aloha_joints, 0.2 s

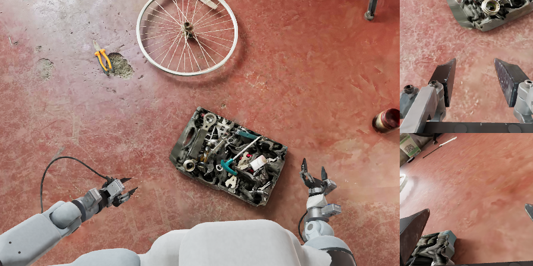R joints -98 67 29 76 63 27 -16, 311 -425 107, 93 -15 -33, -30 -84 -46, 101. L joints 2 3 94 -110 -42 -12 10, 247 290 213, 39 -54 -74, -81 -58 -1, 42. Camera 120 47 1452, 24 -1 -97, -5 -100 0
[0.035, 0.059, 1.649, -1.922, -0.727, -0.207, 0.167, 0.41, -1.716, 1.174, 0.513, 1.324, 1.091, 0.472, -0.275, 1.00]

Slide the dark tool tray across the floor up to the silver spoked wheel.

[0.035, 0.059, 1.649, -1.922, -0.727, -0.207, 0.167, 0.41, -1.670, 1.200, 0.409, 1.262, 1.098, 0.539, -0.224, 1.00]
